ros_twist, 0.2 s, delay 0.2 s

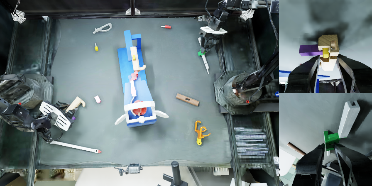R 207 -342 30, -52 25 -81, 28 -85 -44, 15. L -57 275 17, 41 -31 -86, 59 81 -1, 25. Camera -198 -18 812, 25 -1 -97, -2 -100 1

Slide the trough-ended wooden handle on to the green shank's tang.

right_twist: {linear: {x: 0.022, y: 0.100, z: 0.144}, angular: {x: 0.43, y: -0.20, z: 0.07}}
right_gripper: {position: 0.000}
left_twist: {linear: {x: 0.020, y: -0.072, z: 0.150}, angular: {x: -0.22, y: -0.08, z: -0.08}}
left_gripper: {position: 0.000}
